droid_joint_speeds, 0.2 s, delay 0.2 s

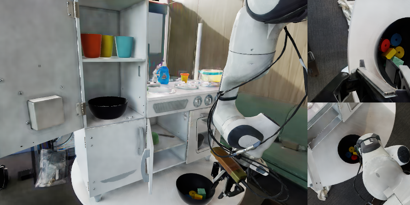R joints 17 19 -34 -155 109 154 -17, 339 -119 118, 29 18 -94, 93 -29 23, 40. Camera 50 485 642, 72 -64 -27, -66 -75 3

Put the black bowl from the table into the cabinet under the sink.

[-0.02, 0.01, 0.02, 0.00, 0.02, 0.00, -0.02, 0.54]
